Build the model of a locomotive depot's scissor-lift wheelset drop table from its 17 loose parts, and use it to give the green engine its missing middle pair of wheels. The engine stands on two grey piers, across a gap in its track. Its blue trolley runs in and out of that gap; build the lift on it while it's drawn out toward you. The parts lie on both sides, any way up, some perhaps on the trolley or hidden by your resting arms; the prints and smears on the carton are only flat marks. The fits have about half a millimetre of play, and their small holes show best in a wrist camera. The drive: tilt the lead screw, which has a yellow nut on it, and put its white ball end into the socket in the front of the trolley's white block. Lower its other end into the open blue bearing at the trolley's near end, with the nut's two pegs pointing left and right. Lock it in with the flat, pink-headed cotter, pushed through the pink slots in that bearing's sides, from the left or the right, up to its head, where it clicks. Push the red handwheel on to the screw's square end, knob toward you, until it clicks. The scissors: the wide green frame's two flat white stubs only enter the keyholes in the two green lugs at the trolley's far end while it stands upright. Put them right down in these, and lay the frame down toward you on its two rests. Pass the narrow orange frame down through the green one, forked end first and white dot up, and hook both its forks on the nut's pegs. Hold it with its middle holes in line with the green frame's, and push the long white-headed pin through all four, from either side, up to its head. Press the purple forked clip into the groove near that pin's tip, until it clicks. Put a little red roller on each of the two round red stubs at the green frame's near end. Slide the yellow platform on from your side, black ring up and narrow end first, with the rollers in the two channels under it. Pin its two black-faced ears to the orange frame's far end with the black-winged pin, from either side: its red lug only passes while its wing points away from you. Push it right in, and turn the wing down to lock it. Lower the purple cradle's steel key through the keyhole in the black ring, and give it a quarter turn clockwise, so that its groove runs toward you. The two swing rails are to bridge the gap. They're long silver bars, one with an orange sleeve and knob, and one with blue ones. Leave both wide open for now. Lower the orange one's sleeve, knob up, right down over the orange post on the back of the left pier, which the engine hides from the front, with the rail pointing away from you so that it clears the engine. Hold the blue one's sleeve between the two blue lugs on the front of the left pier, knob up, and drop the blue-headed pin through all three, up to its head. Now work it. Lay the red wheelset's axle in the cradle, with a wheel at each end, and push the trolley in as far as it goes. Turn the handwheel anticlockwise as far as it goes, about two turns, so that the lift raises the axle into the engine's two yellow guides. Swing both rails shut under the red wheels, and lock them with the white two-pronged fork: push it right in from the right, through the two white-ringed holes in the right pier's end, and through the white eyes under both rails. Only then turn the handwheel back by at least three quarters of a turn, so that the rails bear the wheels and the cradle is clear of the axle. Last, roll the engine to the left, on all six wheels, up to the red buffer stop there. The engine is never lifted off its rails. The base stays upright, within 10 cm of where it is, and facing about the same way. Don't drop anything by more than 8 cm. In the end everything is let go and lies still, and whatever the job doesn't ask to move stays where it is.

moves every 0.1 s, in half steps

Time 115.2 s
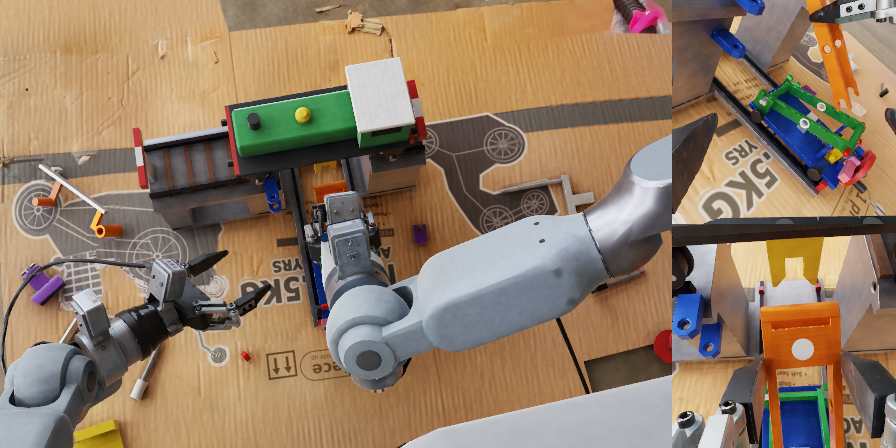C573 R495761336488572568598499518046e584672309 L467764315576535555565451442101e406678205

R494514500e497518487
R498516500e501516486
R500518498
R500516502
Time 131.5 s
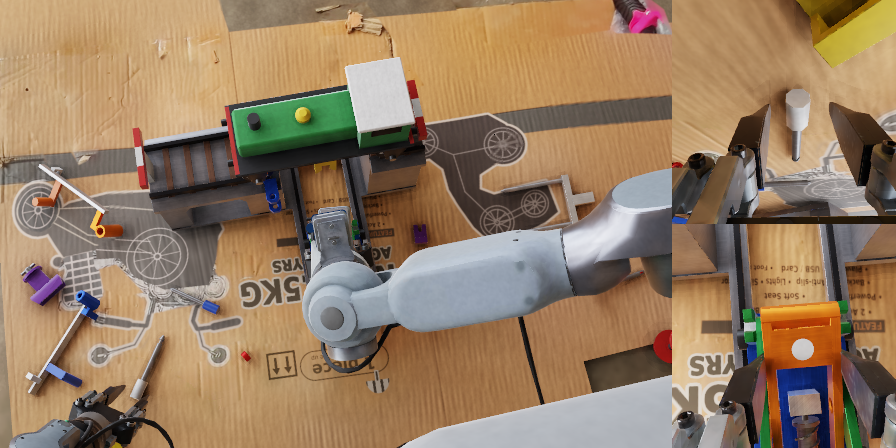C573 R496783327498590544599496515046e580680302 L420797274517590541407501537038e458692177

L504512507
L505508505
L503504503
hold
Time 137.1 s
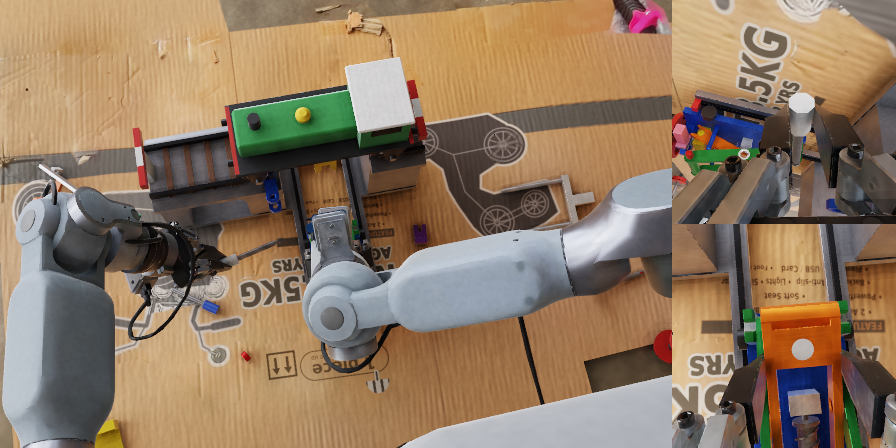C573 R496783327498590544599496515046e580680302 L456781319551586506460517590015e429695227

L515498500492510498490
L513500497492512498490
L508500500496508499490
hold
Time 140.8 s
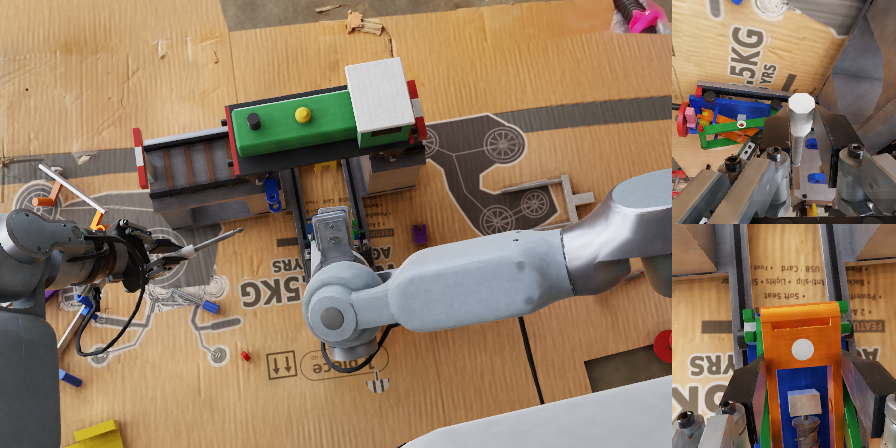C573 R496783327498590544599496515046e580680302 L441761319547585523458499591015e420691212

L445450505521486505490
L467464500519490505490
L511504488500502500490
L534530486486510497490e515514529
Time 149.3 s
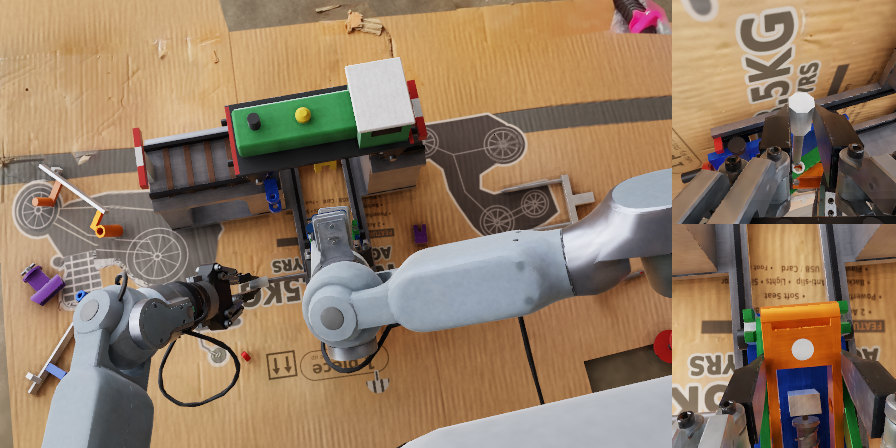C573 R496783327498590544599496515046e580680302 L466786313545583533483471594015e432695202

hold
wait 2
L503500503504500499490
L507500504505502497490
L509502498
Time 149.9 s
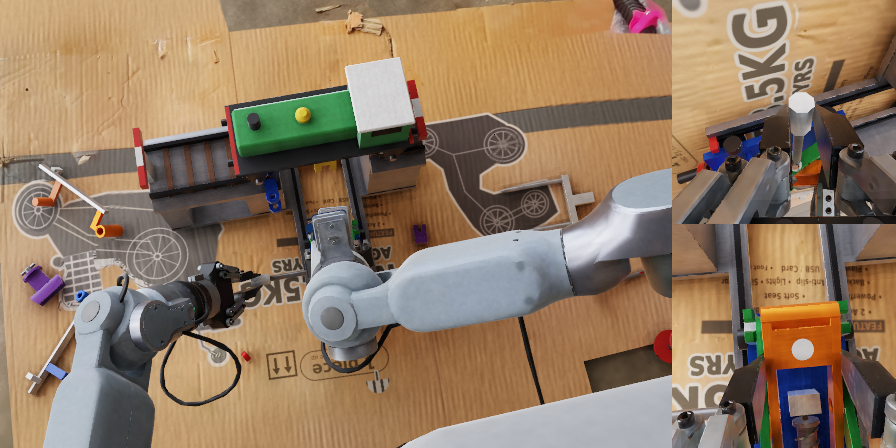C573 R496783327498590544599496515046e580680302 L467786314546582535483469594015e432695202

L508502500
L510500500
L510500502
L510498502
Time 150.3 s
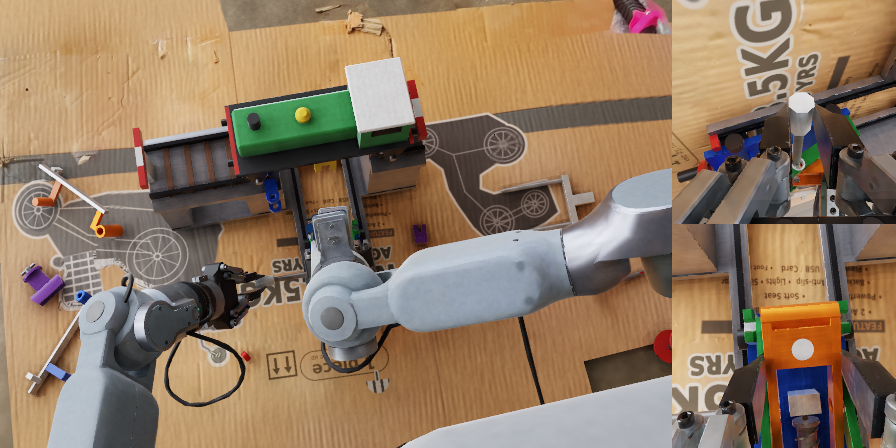C573 R496783327498590544599496515046e580680302 L469786314546582535483470594015e433695202

L510498502
L514498503
L516500504
L520498503
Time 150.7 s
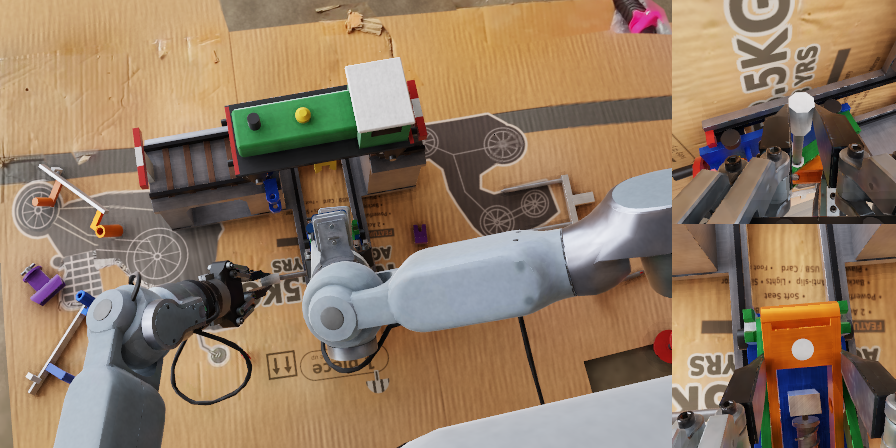C573 R496783327498590544599495515046e580680302 L471786314546582535483469594015e433695202

L512498501
L508498502
hold
hold
hold
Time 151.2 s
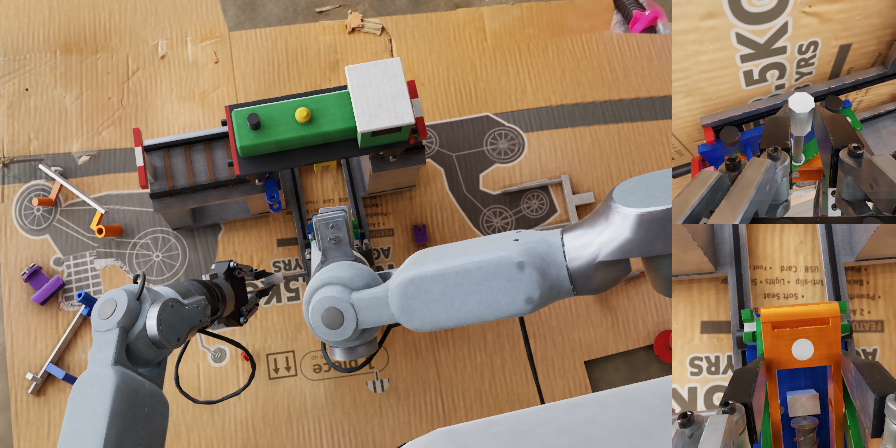C573 R496783327498590544599495515046e580680302 L472786314546582535483469594015e434696202

R498500500500500500514 L502500500500500502490
R498500500500500500508 L500500498499500504490
R500500500500500500506 L506500500
L510500500
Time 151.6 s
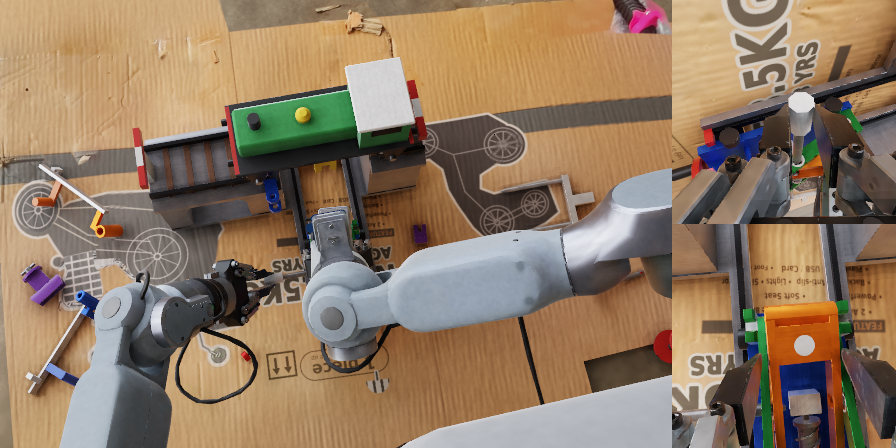C573 R496783327497590544599496515053e580680302 L472786314544583535484470594015e434696202

L516500500
L520498501
L526498502
L531498501
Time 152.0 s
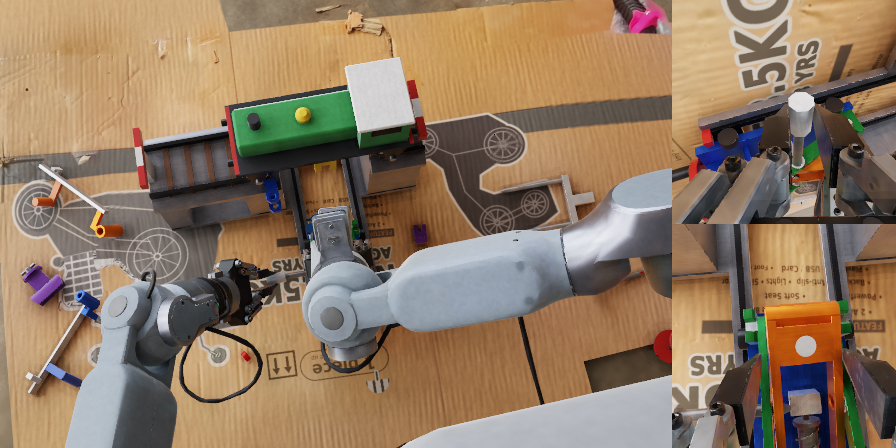C573 R496783327497590544599496515053e580680302 L474786315544583535483470594015e435696202

L532496502
L520498501
L512498501
L512500501
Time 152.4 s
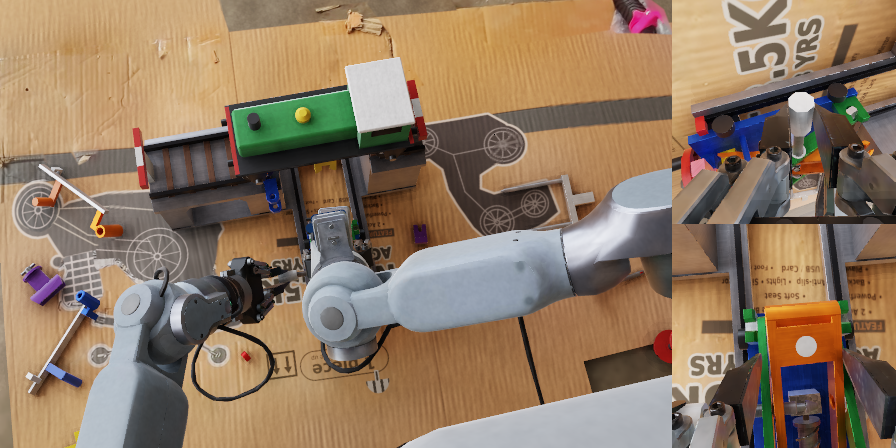C573 R496783327497590544599496515053e580680302 L477786315544583535484469594015e437697203

L516500500
L518500501
L512498501
L512498501
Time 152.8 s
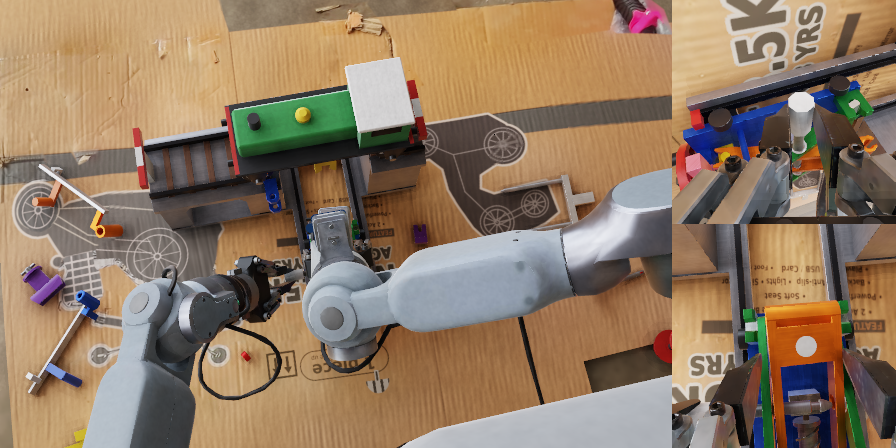C573 R496783327497590544599496515053e580680302 L480786316544583535484470594015e438697203

L514500501
L518500502
L516498500
L520498501
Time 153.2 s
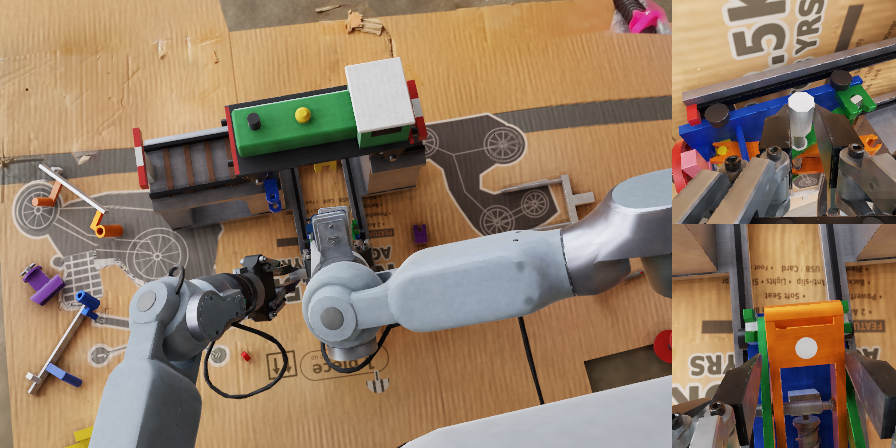C573 R496783327497590544599496515053e580680302 L482786316544583535484470594015e439698204

L518498501
L518498501
L514498501
L518498501
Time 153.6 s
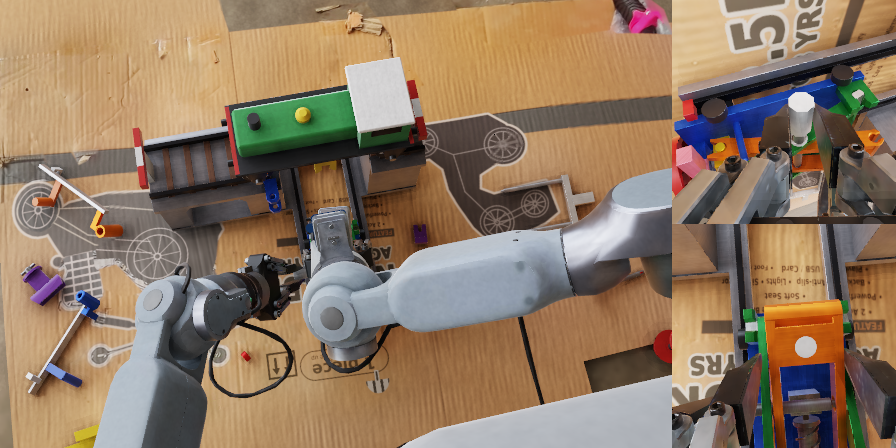C573 R496783327497590544599496515053e580680302 L483786316543583535483470594015e439698204

L522498501e495500505
L528498503e495500505
L500500500500500500490
L500500500
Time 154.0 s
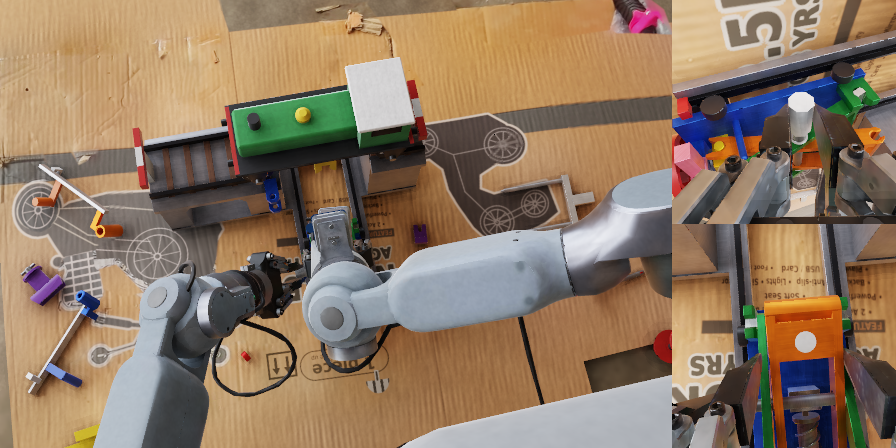C573 R496783327497590544599496515053e580680302 L483786317543583535483470594015e438698205

hold
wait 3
L506500501
L512500501
L512500501
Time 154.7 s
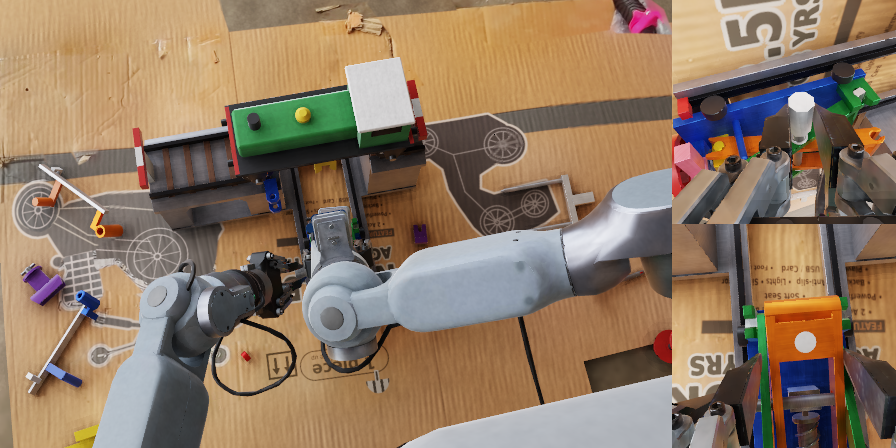C573 R496783327497590544599496515053e580680302 L483786317543584535483470594015e438698205

L500500500
hold
hold
hold
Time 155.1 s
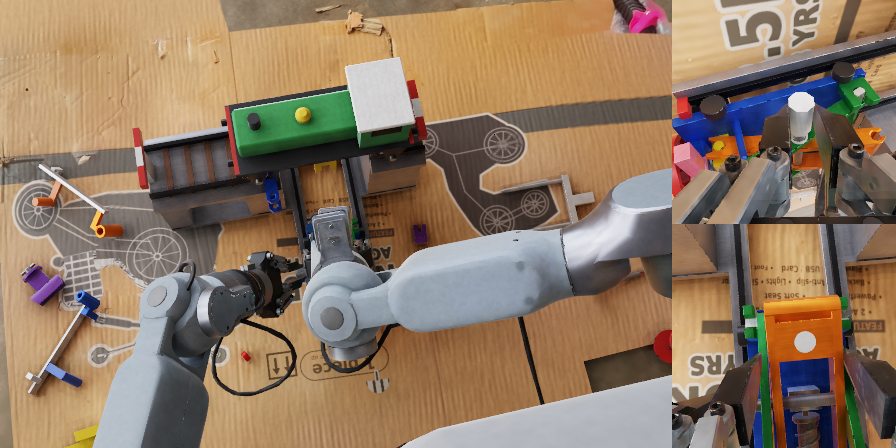C573 R496783327497590544599496515053e580680302 L484786317543583535483470594015e438698205

hold
L508500500
L513498497
L513500499
L512500503
L512500503
L511498505
L514498501
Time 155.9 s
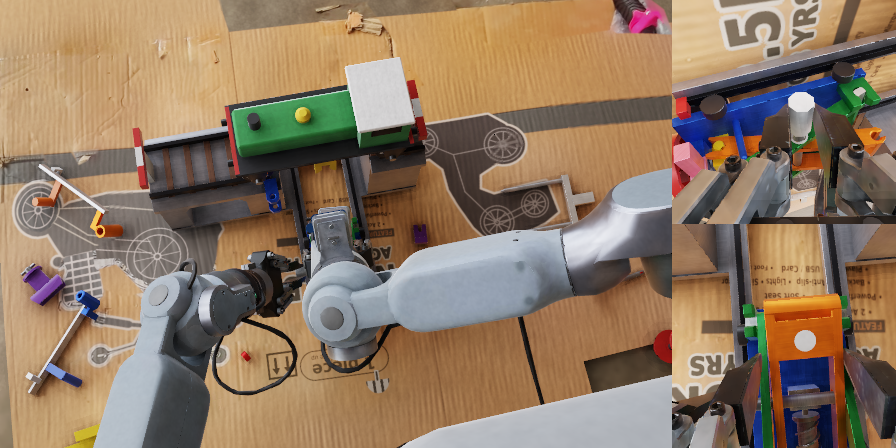C573 R496783327497590544599496515053e580680302 L484786317542584534483470594015e438698205

L515498500
L515498498
L515498498
L513500499e493498502
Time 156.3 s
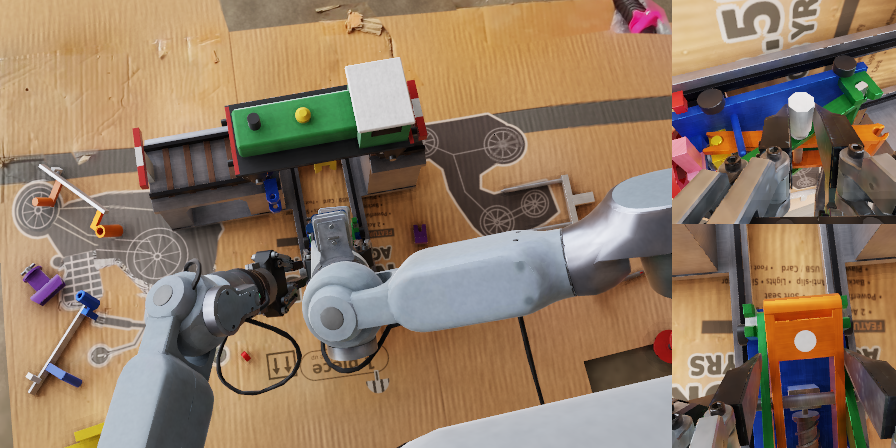C573 R496783327497590544599496515053e580680302 L485786318543583535483470594015e439698205

L506502501e490498506
L506500501
L506498501
L506498500
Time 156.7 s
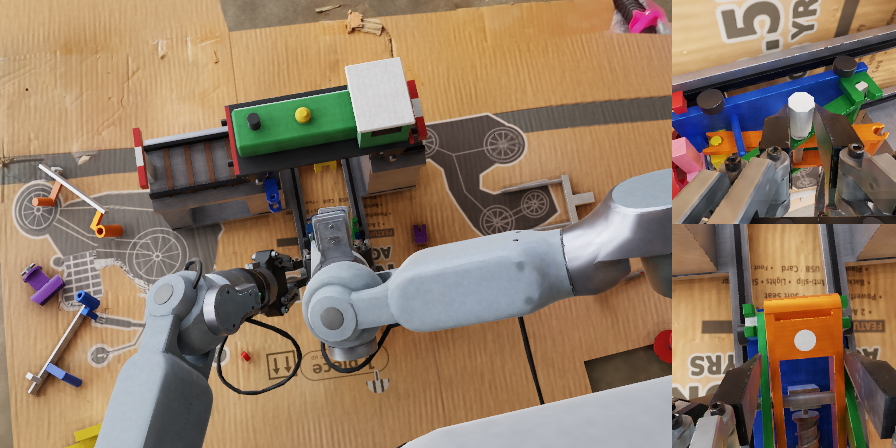C573 R496783327497590544599496515053e580680302 L485786318543584535483470594015e438698206

L507498498
L507498498
L505500497
L504500499
L504500501
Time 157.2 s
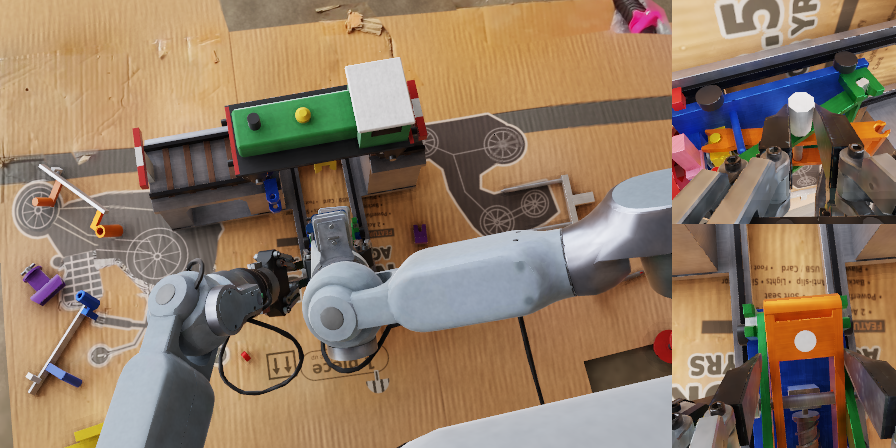C573 R496783327497590544599496515053e580680302 L486786318543583535483470594015e438698206

hold
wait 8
R500488494
R501476488
R497456479
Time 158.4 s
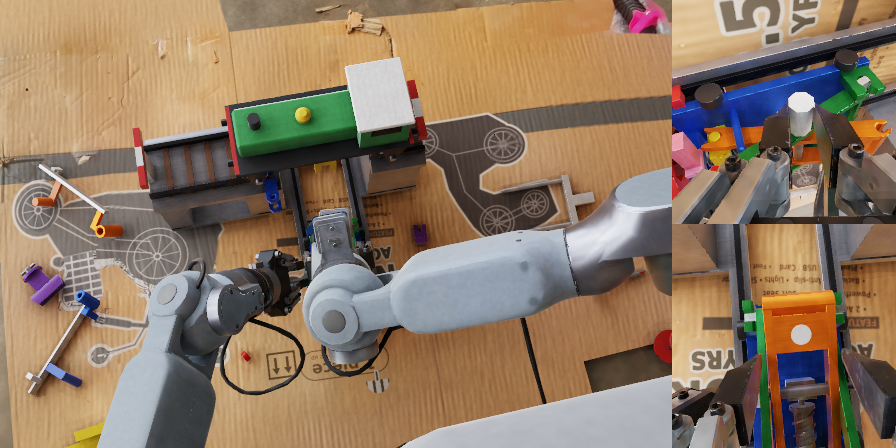C573 R497780325498590544599495514053e581679302 L486786318543583535483470594015e438698206

R496444474
R492462482
R493486494
hold
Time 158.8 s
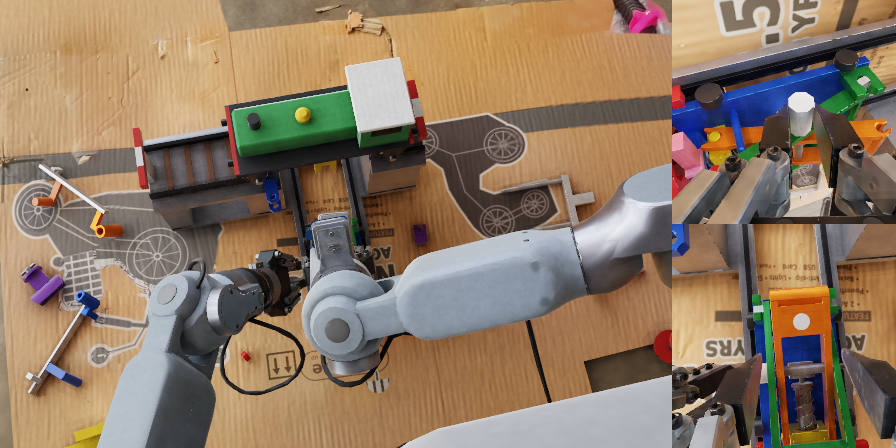C573 R496775322497590544599496515053e583678303 L486786318543583535483470594015e438698206

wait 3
R507482496502500500508
R517466492504502501508
R538482497511502505506
R557506504515502506500
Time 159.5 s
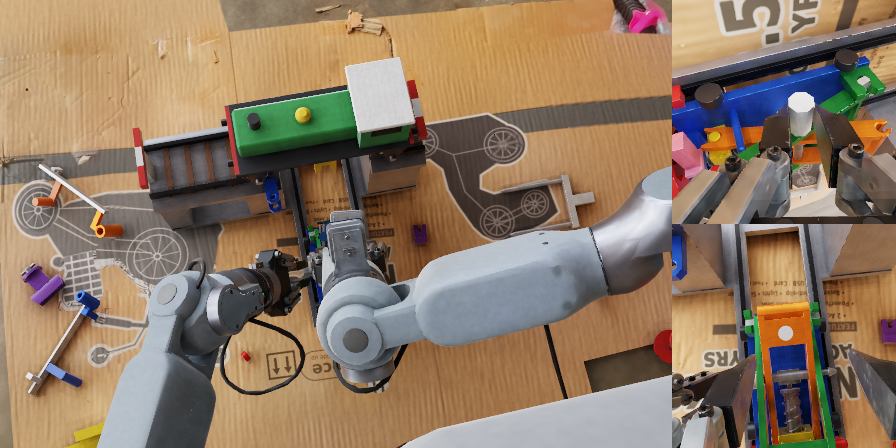C573 R501770324496586550599497512060e588677303 L486786318543583535483470594015e438698206

R568522499512504503500
R561530497512504503500
R558540498513502505500e534500486
R563546497514502503500e531500483
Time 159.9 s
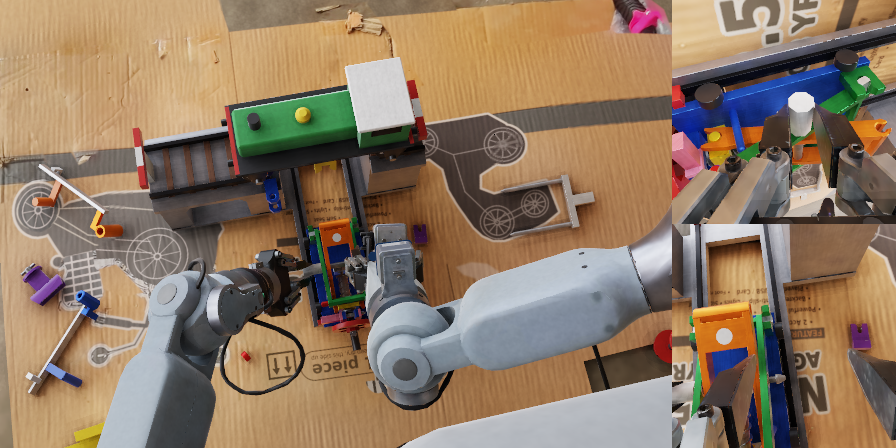C573 R513775325494581559600501509060e596677299 L486786318543583535483470594015e438698206

R563552503512504501500
R555554502510504500500
R551552502510502500500
R535536499506502500500
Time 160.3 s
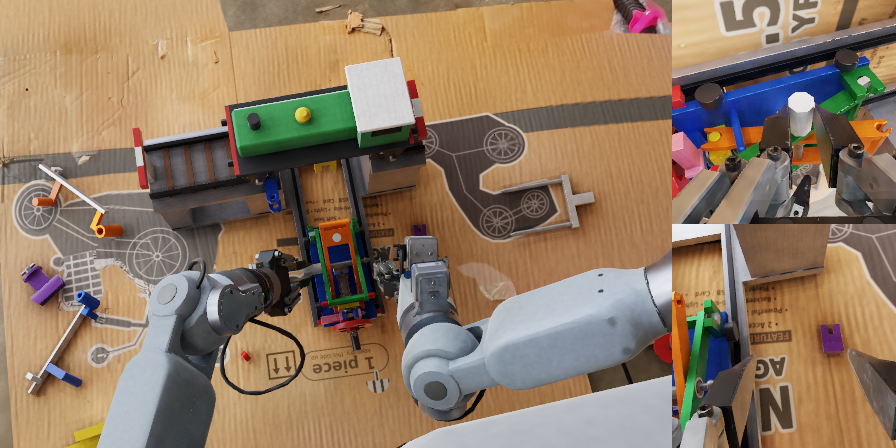C573 R522784326494576565600502507060e601679295 L486786318543583535483470594015e438698206

R529530499504502499500e516516469
R520528501504500501500e517518467
R527532499504502501500
R522524501
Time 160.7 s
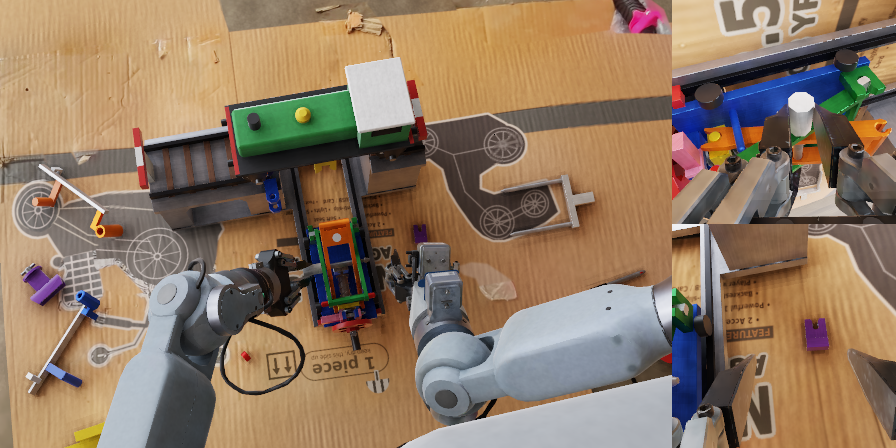C573 R526789326494573568600503506060e603681290 L486786318543583535483470594015e438698206

R516518500
R514514501502500499500e508512475
R513514499e510514469
R516518496502502500500
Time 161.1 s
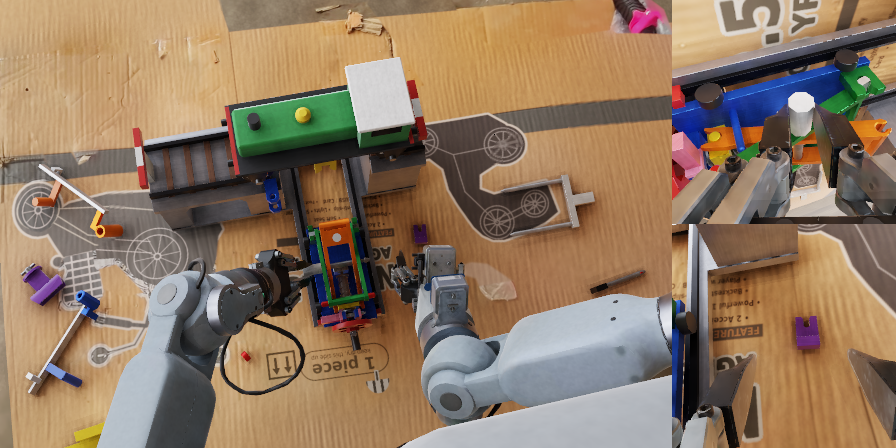C573 R528791327494572569600503506060e604683286 L486786318543583535483470594015e438698206

R513516499
R510514500
R506508501
R502504499e503506486
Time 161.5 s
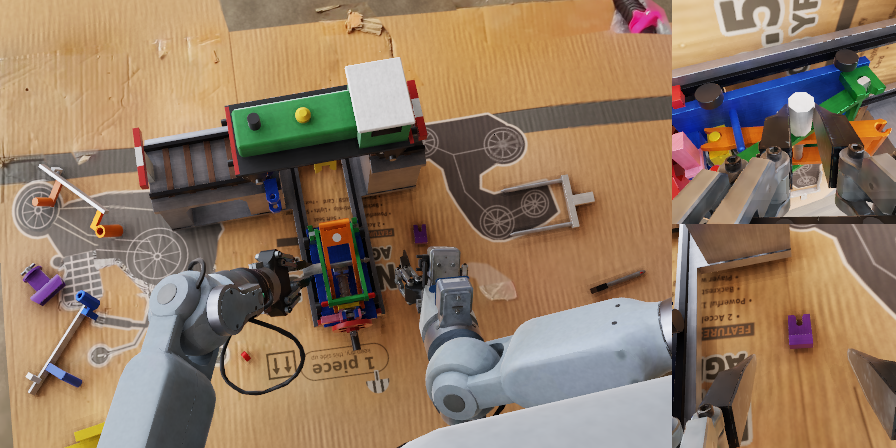C573 R530793327494572570600503506060e605684285 L486786318543583535483470594015e438698206

R502502499e503506486
R503504497
R502504499
hold
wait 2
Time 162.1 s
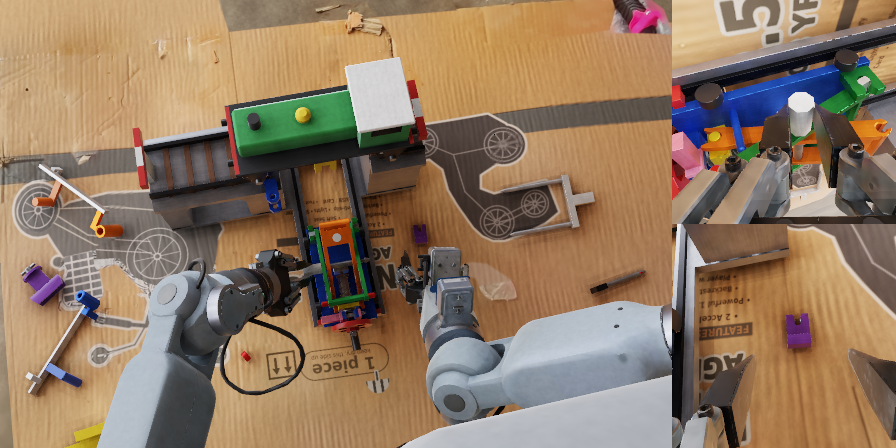C573 R530793327494572569600503505061e605684284 L486786318543583535483470594015e438698206

hold
hold
hold
R499504504500500500481
R498508508500502498481
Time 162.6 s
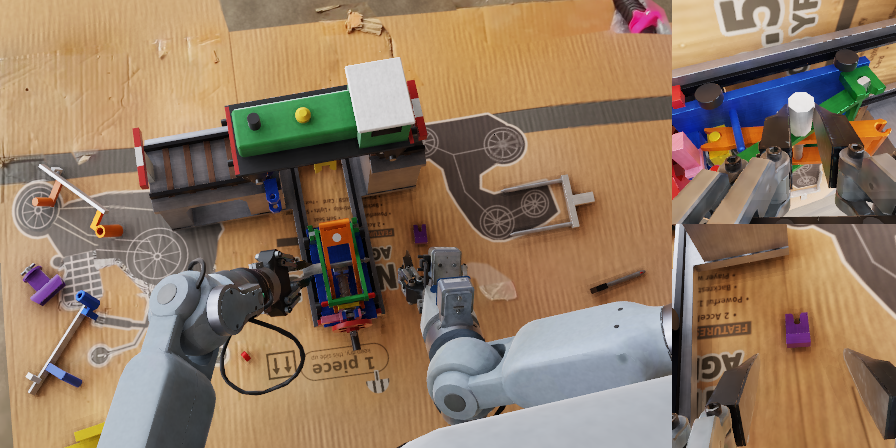C573 R530794327494572570600503505051e605684284 L486786318543583535483470594015e438698206

R498508508500502498486
R498508508
R502512509e502508484
R500510508e503510480
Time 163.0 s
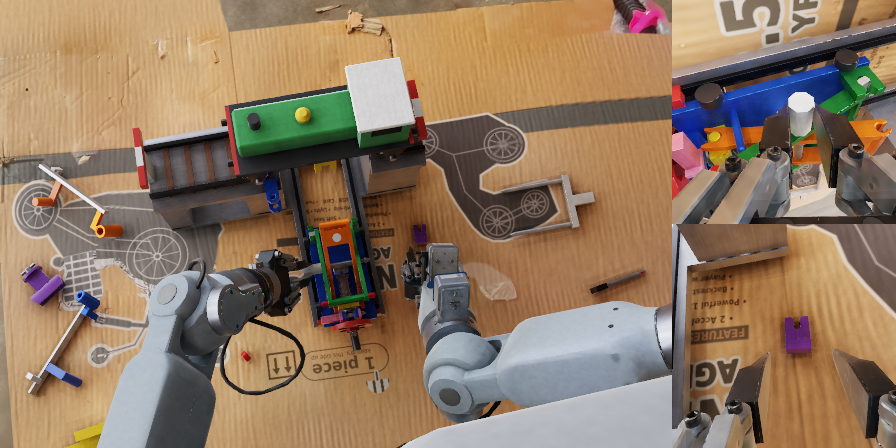C573 R530796329495572570600502505042e604685283 L486786318543583535483470594015e438698206

R499510506
R498510508
R498508508
R500508508
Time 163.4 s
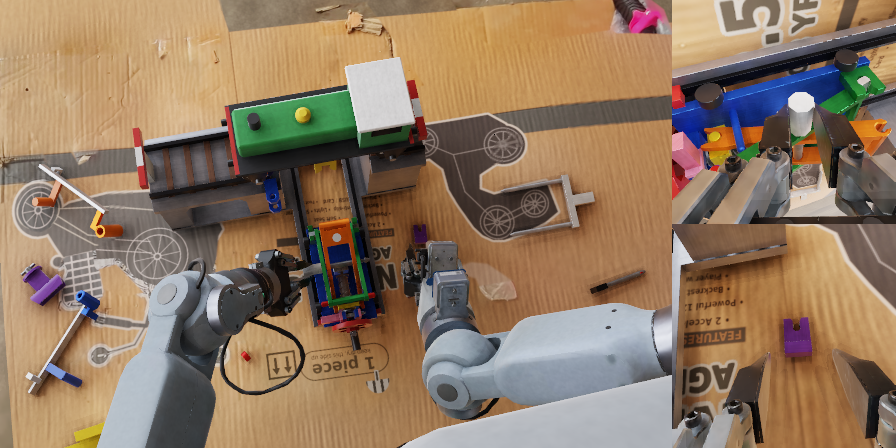C573 R530798330495572570600502505042e604687281 L486786318543583535483470594015e438698206

R498510508
R498508508
R498508510
R498510510e497508489
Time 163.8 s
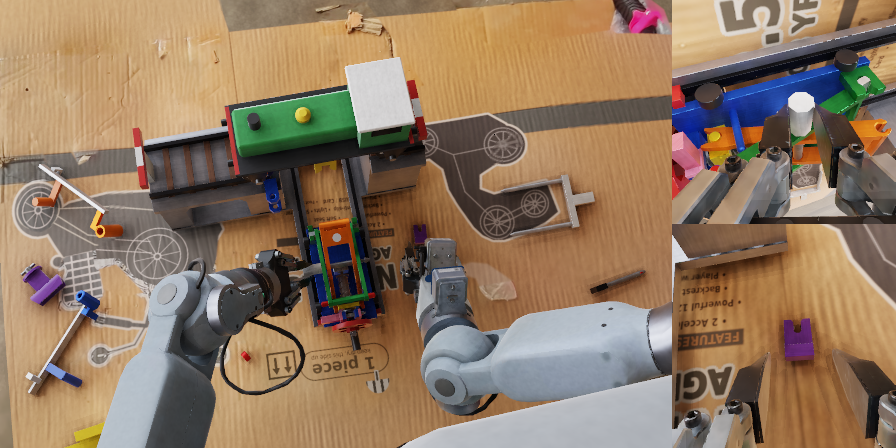C573 R530800332495572570600502505042e603687281 L486786318543583535483470594015e438698206

R498508508e497508487
R500508506
R498508510
R498504508
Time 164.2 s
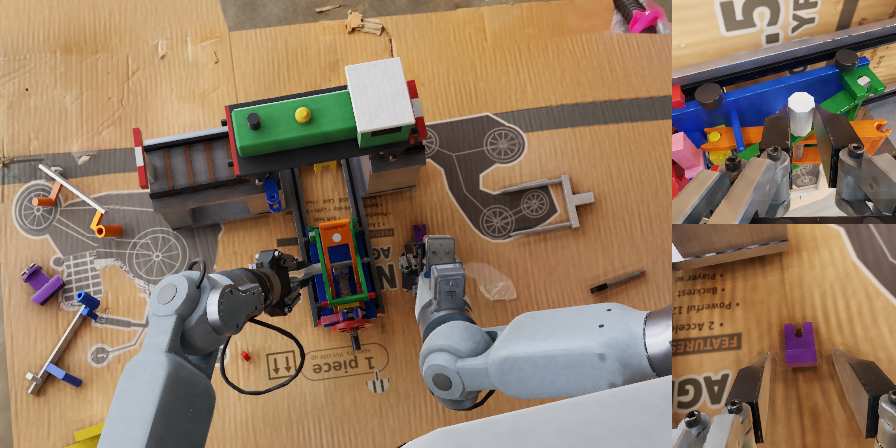C573 R530801333495572570600502505042e602688280 L486786318543583535483470594015e438698206

hold
hold
hold
R498500501498502500460
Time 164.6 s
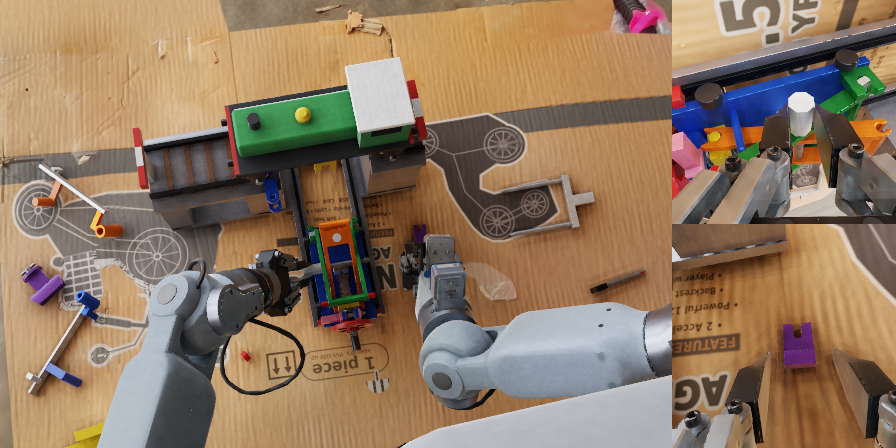C573 R530801333495572569600502505036e602688280 L486786318543583535483470594015e438698206

R498500501498502500460
R498498501500500500470
R500500500500500500482
R500500500500500500481
R500500500500500500481
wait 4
R500478494498502501490
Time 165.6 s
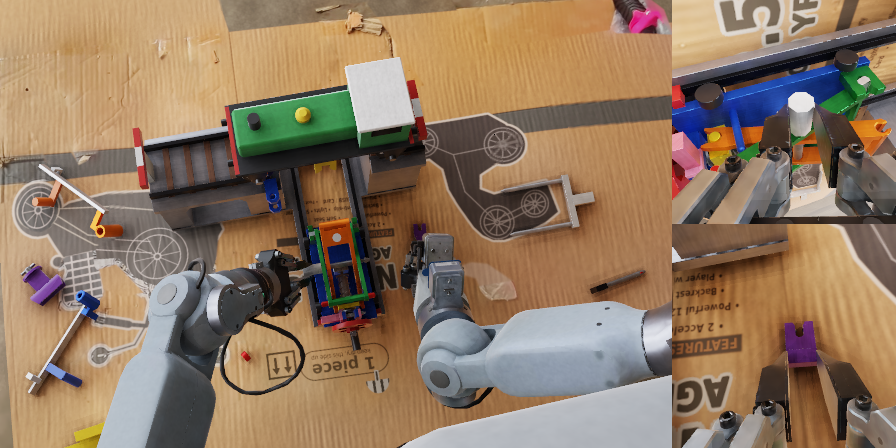C573 R530801333496572569600502504019e602688280 L486786318543583535483470594015e438698206

R497458487495506505490
R487452486484514513490
R480458489479520519490
R476462496478522521490
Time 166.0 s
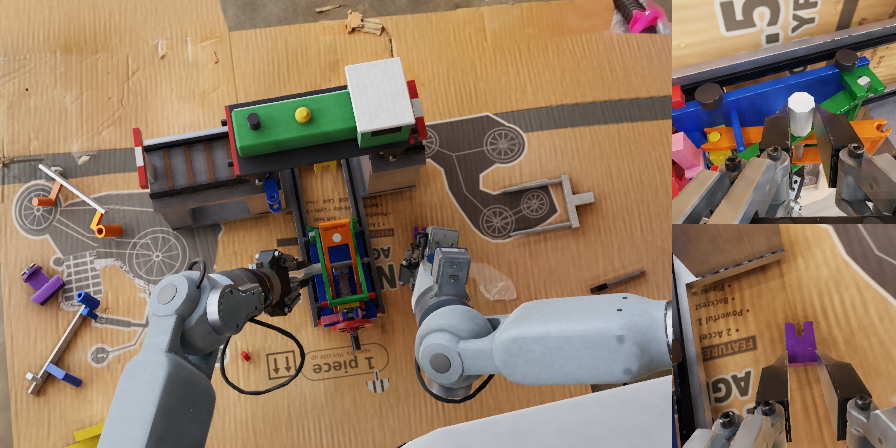C573 R528793330496580560599510492019e607685281 L486786318543583535483470594015e438698206

R479472495476522521490
R478476497476522521490
R479476501478522521490
R482476499476524521490
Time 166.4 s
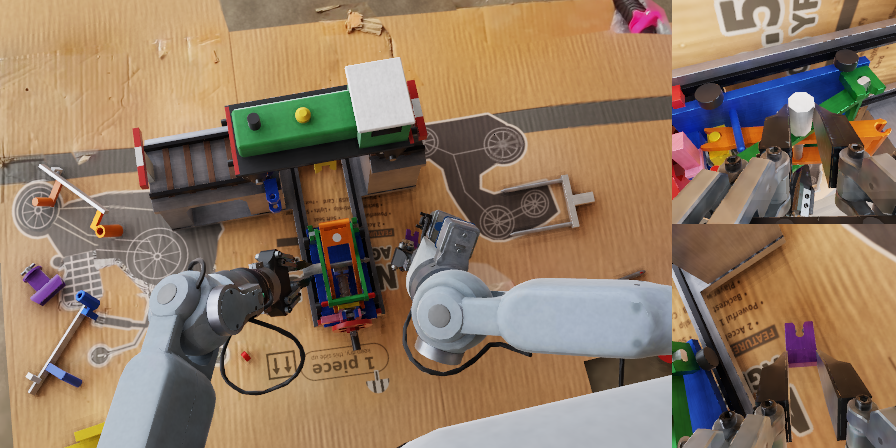C573 R524790329493589546594521473019e610683281 L486786318543583535483470594015e438698206

R482478498476524521490
R482478498478522521490
R483480496477522519490
R484480496477524519490
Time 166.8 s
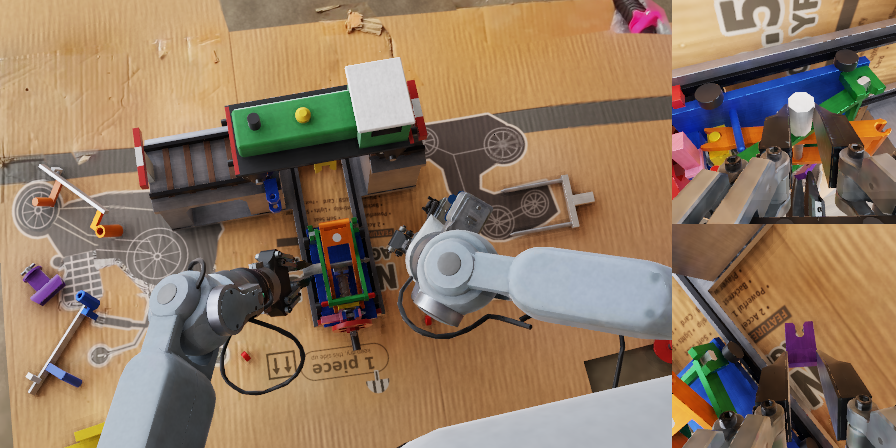C573 R521786327486594531584528453019e612682280 L486786318543583535483470594015e438698206

R482478498476524521490
R484480496476522521490
R486480499479522519490
R484480496477524519490
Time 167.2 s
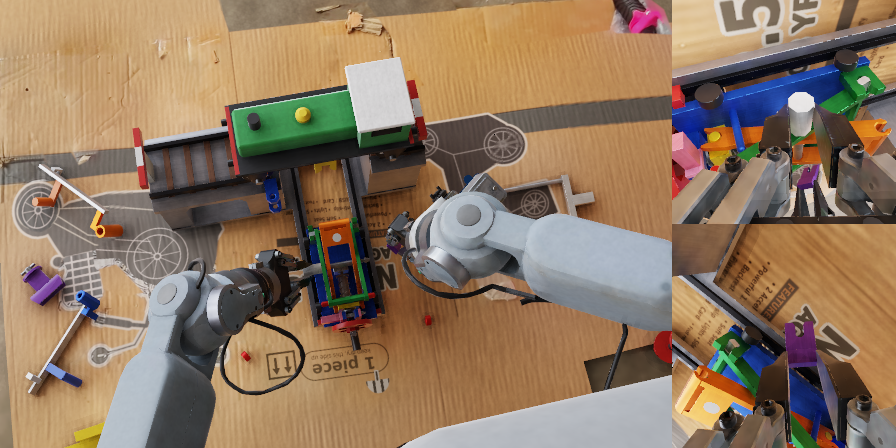C573 R517782325476596517571529435019e613683278 L486786318543583535483470594015e438698206

R484480496477524519490
R486482499477524519490
R490486498477524519490
R490486498477524519490
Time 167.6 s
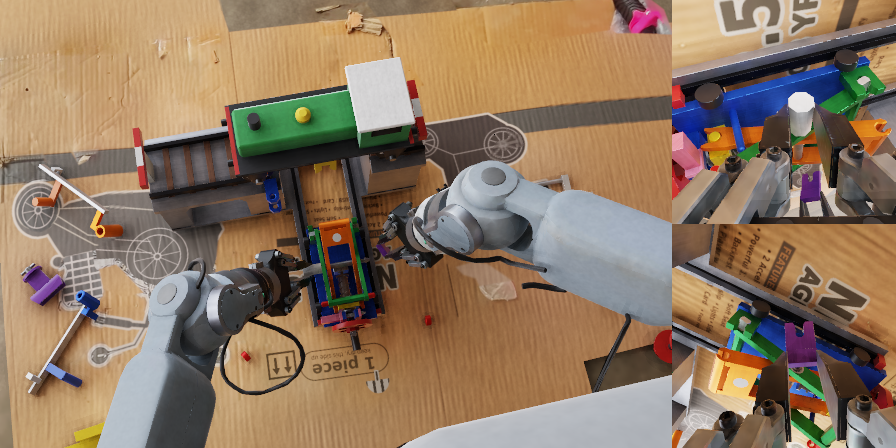C573 R513778324464593505554525420019e614684275 L486786318543583535483470594015e438698206

R490484498477524519490
R488484497475524518490
R488486497475524518490e487526460
R486486497477524519490e480532450
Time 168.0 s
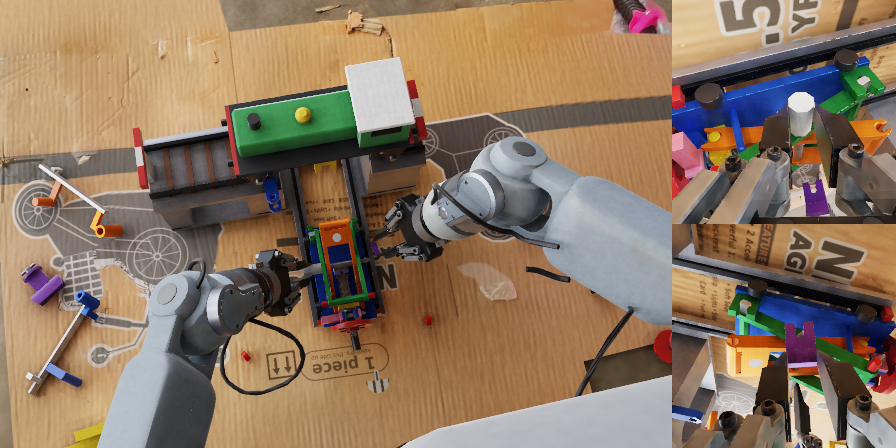C573 R510774323452588496537516409019e613686270 L486786318543583535483470594015e438698206

R482486491474524520490
R485490492474524520490
R487494495477522519490e470530453
R495502497485514511490e467530452
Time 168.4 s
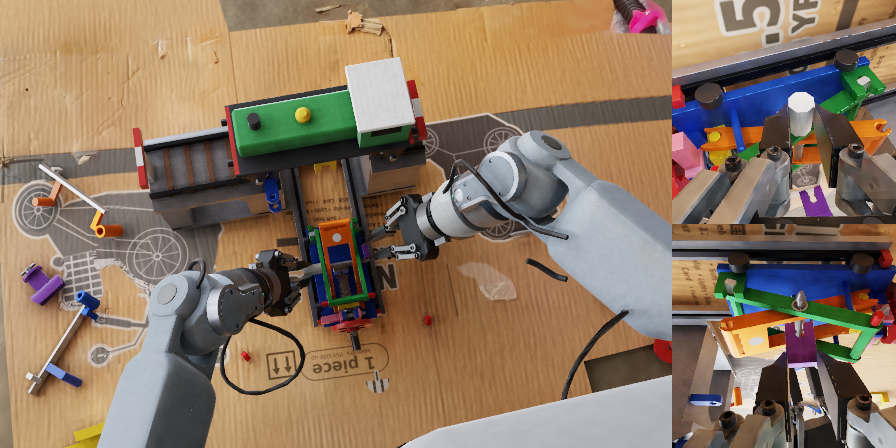C573 R506772321440579490522504403019e609691262 L486786318543583535483470594015e438698206

R496508499493508504490
R500514502497506503490
R499516498497504503490e470520472
R499518496495504503490e461524466
